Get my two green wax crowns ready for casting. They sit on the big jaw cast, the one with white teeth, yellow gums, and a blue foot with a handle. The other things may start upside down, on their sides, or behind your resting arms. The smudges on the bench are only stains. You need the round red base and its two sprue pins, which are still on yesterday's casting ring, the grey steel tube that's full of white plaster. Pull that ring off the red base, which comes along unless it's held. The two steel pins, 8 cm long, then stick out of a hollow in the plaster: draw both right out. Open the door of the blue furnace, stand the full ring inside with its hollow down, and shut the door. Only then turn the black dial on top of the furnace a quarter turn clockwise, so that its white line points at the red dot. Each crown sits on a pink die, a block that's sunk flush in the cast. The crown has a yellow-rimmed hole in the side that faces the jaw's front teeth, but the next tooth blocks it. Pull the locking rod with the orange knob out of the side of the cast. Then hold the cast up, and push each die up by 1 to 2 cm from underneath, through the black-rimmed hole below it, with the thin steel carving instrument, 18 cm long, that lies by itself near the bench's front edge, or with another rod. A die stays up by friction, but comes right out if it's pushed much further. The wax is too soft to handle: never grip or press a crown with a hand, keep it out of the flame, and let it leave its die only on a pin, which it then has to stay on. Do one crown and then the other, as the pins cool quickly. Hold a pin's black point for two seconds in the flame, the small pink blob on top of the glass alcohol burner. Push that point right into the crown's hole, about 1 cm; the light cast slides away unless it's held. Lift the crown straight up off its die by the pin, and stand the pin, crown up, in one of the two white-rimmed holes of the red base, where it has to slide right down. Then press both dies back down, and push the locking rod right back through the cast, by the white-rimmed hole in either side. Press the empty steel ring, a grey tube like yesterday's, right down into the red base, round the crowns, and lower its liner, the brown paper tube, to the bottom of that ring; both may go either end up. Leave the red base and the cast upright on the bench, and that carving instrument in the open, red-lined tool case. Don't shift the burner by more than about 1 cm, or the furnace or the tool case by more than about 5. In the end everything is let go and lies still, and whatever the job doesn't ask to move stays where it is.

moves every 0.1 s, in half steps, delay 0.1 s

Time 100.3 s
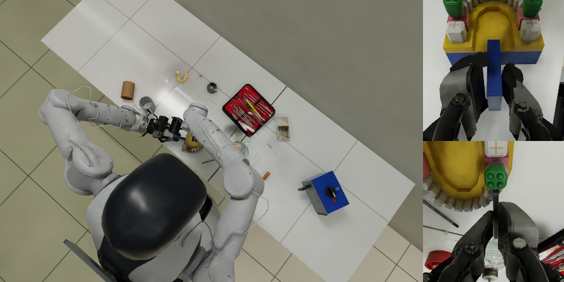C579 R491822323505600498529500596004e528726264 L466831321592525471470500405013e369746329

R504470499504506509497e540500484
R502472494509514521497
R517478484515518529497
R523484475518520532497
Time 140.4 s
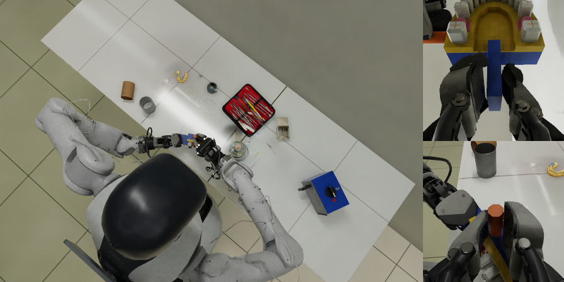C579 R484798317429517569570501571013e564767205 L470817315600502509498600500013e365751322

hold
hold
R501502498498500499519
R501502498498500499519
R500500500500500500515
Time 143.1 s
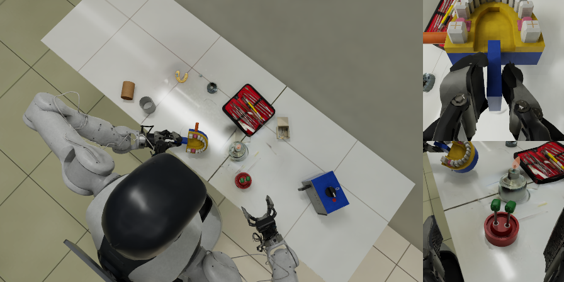C579 R545799252460510591592500540104e558728149 L469820316596526501485558420013e361741323

R518500478 L498518522452504502490
R506502491 L498522522450504501490
L501524521451504504490
L501524521453504504490
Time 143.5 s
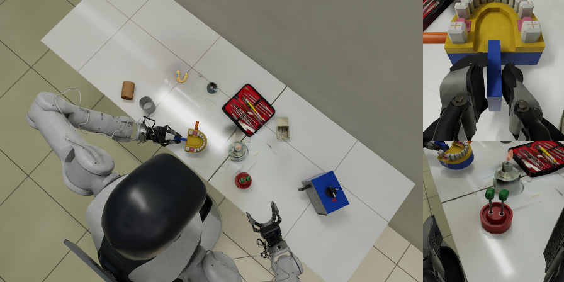C579 R549799248462510592592501538104e557726148 L468825319595527488481523404013e363742324

L502520515467504501490
L501518511477502502490
L501516504487500501490
L501516502
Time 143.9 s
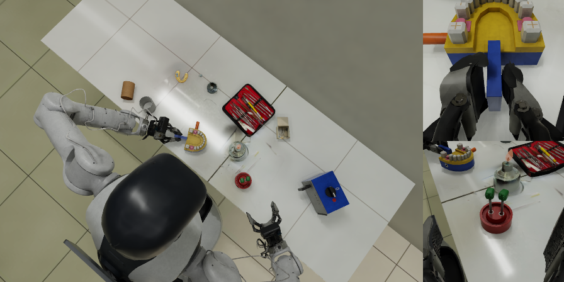C579 R549799248462510592592501538104e557726148 L468830321594526480479500402013e365746325

L500510500
L499506498
hold
hold
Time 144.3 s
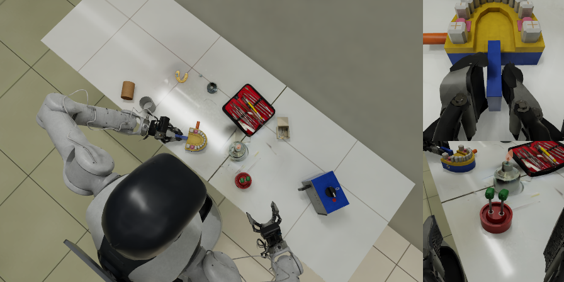C579 R549799248462510592592501538104e557726148 L469831322595525480480500402013e366748325

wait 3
L499502498499500502524
L499502498499500502524
L498500499500500500519
hold
hold
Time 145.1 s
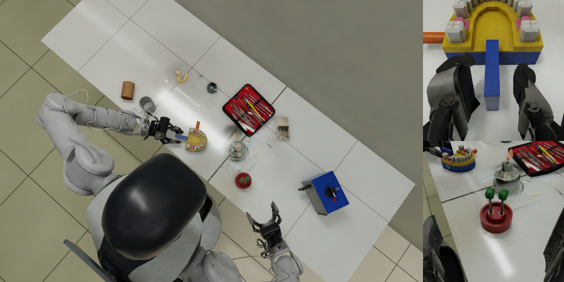C579 R549799248462510592592501538104e557726148 L469831321595526480479500402035e366748325

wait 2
L476492506
L452484510
L422480512497498497508
L406476512496496491508
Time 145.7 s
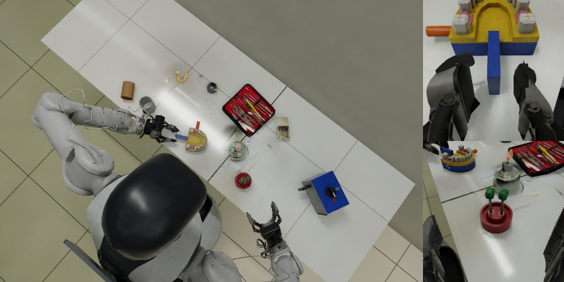C579 R549799248462510592592501538104e557726148 L462829323595524480480500402037e364745325

L393490513495498488524
L392500511491500485520
L392508517494500492527
L394510524496498499518
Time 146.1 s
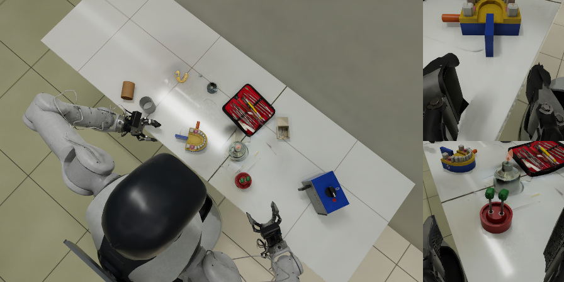C579 R549799248462510592592501538104e557726148 L441825325597513480480498402064e360741323

L400500540501492511526
L406494550505488522518
L427476565506484533523
L446466572506480541515
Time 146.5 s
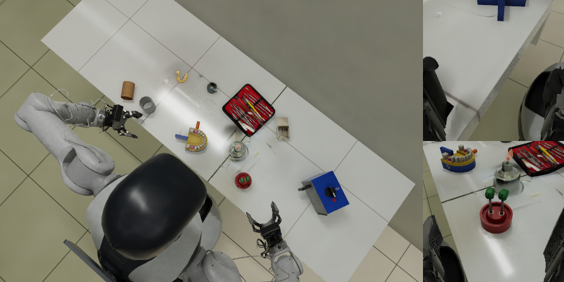C579 R549799248462510592592501538104e557726148 L421825334596523486487497401096e357733321

L476448583508480541509
L498444584505480543500
L521444576504484540500
L530448566504486538500
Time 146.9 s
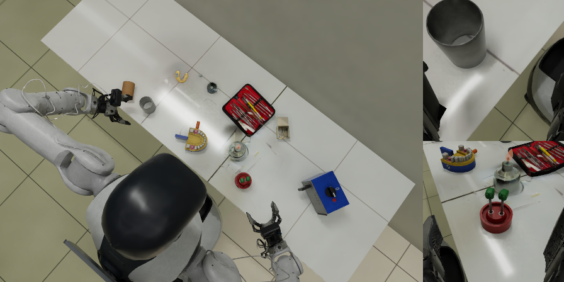C579 R549799248462510592592501538104e557726148 L415818350584555501503497400107e353712316

L532462544503492528500e504454485
L527478522501496519500e507474496
L514496504499498512500
L508496500
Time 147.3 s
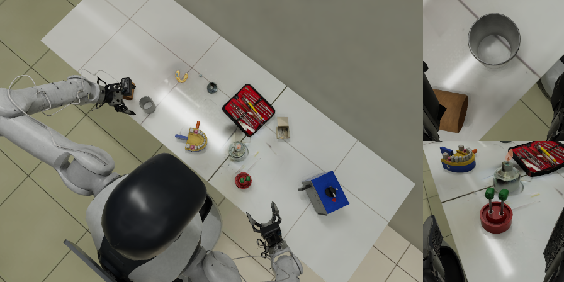C579 R549799248462510592592501538104e557726148 L419812358571570507510500400107e353703312

hold
hold
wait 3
L514516502500500500491
L528532503500500500491
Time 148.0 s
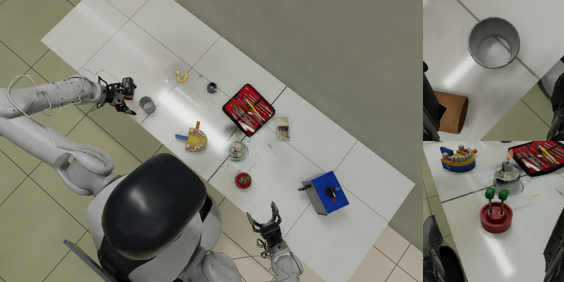C579 R549799248462510592592501538104e557726148 L420813358570571507510500400106e353704313

L539544502499500498484
L541548503499500498489
L534538503500500500493
L526528503
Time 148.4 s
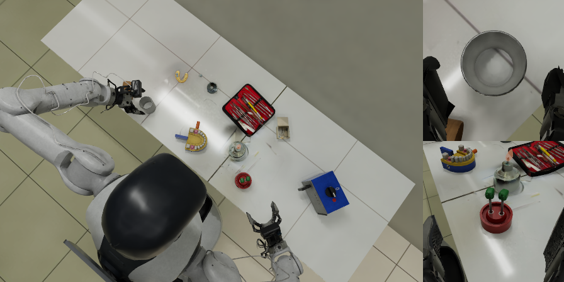C579 R549799248462510592592501538104e557726148 L427821359570571507510499400090e353712316

L514512502501500498460
L506504502501500498460
L499500502500500500460
L500502500500502500460
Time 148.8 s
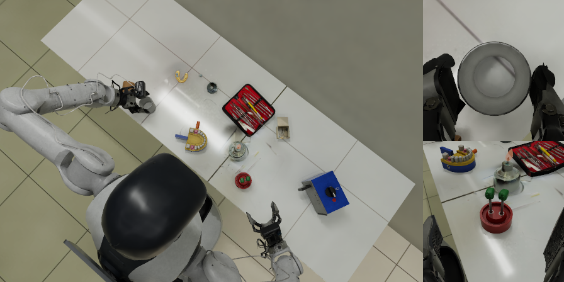C579 R549799248462510592592501538104e557726148 L430823359571570507510500401067e354715318

L500502500500502500460
L500502500500500500460
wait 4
L500486500
L500472500
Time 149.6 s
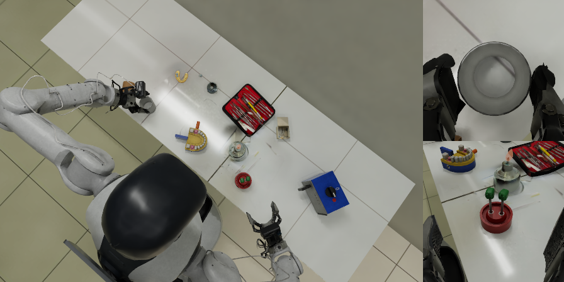C579 R549799248462510592592501538104e557726148 L430823359571570507510499400067e354715318

L501464502
L505464503
L505476503
L505488503
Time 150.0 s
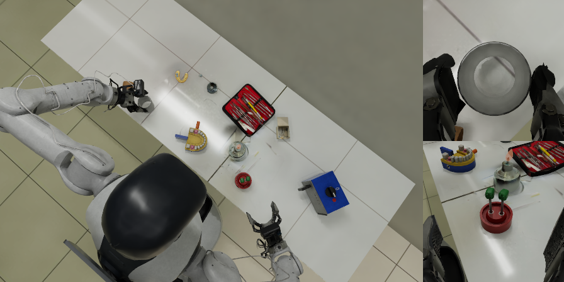C579 R549799248462510592592501538104e557726148 L429819359570571507510499401067e353712316

L504494501
L504494501
L504492501
L503494503
L503494503
L503494503
L506494502
L506494502
L504494501
L504494501
L506494502
L527486499499512498490
L549480496497522497490
L584474495497526495490
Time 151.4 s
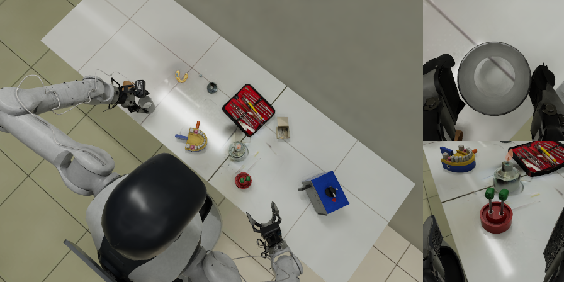C579 R549799248462510592592501538104e557726148 L430818358570571503507498400067e353712316

L606474491495528495490
L618470484494528492490
L617468481494526492490
L613468472493526494490
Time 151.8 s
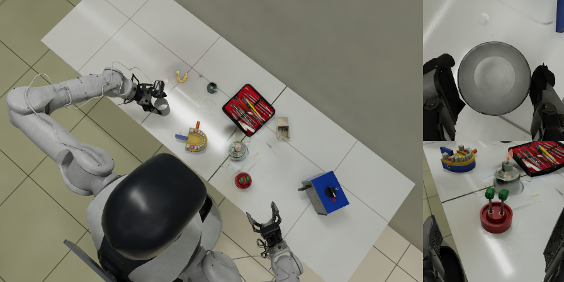C579 R549799248462510592592501538104e557726148 L451815354569570484485492401067e357725322

L612466468493526494490
L608464460493524494490
L605462455493524496490
L599462446495526497490
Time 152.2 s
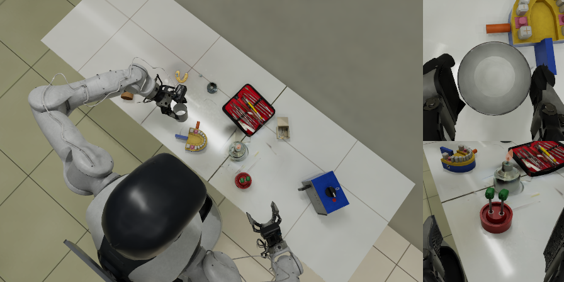C579 R549799248462510592592501538104e557726148 L472811345565568467467486407067e367739329

L595462438495524497490
L585462428495522497490
L580462424497520497490
L573464418497516495490
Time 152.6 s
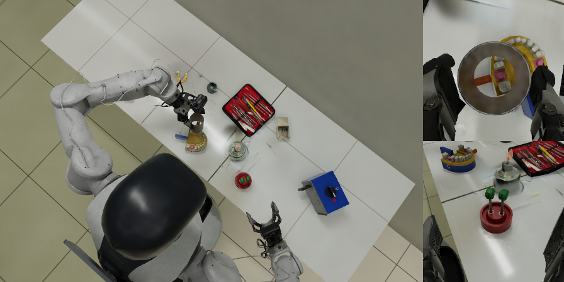C579 R549799248462510592592501538104e557726148 L488806334560566455454483413067e378746334

L571464413497514495490
L566468408499512496490
L566468406502510494490
L563472405502508494490
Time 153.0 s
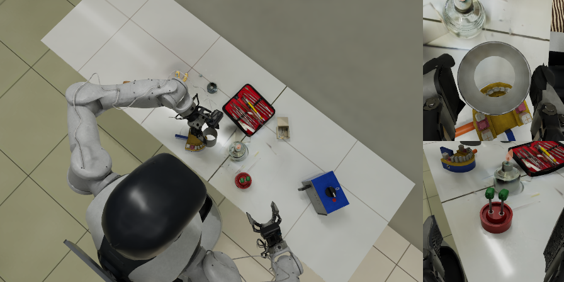C579 R549799248462510592592501538104e557726148 L504800314556565449446482418067e390751337

L564474407502508494490e559538495
L566478408504506493490e565544490
L570478407502502492490
L572484409502502492490
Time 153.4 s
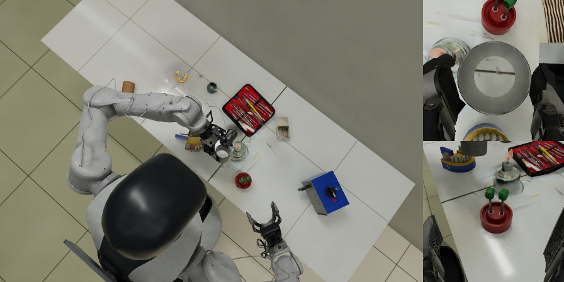C579 R549799248462510592592501538104e557726148 L517796296557565449444486419067e403758336

L575488412504502493490
L576492425503500495490
L576494433502500494490
L559500456
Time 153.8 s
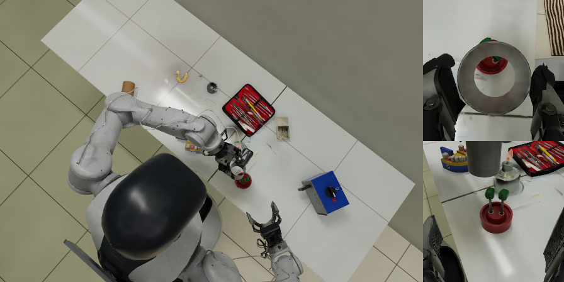C579 R549799248462510592592501538104e557726148 L532796279559564451444489418067e419764332

L543502470e543516478
L523500490e520510487
L508494494
L502494501
